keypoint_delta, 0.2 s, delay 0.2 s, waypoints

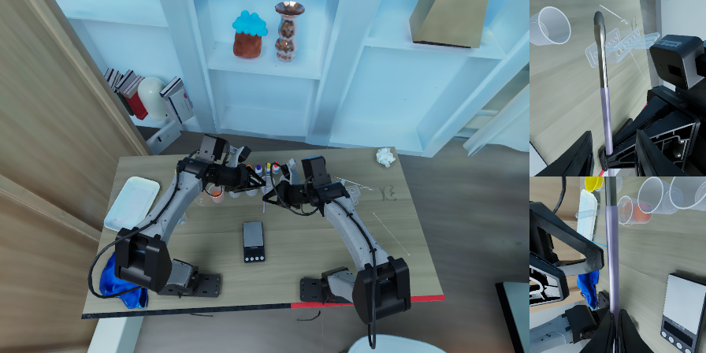R 14 791 343, -83 54 12, 55 83 11, 5. L -13 770 381, 84 54 4, 53 -83 -18, 32. Camera 987, 1 88 47, 100 -1 0

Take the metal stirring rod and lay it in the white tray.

R500501500504505500498496499 L516516501501499503495506503
